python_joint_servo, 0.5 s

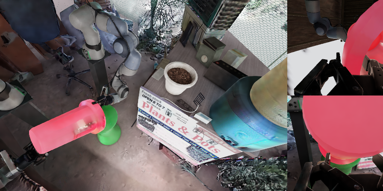R joints -20 75 -17 -103 65 75 -4, 338 -340 613, 1 100 -2, 100 -1 0, 88. L joints 15 90 -15 -100 -74 80 94, 338 14 657, -3 -88 47, -3 -47 -88, 46. Camera 868 -156 1540, -30 47 -83, 75 66 10
right.servo_j([-0.355, 1.316, -0.297, -1.790, 1.143, 1.317, -0.074])
right.gripper.move(0.088)
left.servo_j([0.255, 1.564, -0.267, -1.744, -1.283, 1.391, 1.647])
left.gripper.move(0.046)

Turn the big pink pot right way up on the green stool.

right.servo_j([-0.349, 1.297, -0.291, -1.811, 1.141, 1.310, -0.075])
left.servo_j([0.231, 1.559, -0.261, -1.744, -1.325, 1.384, 1.666])
left.gripper.move(0.000)
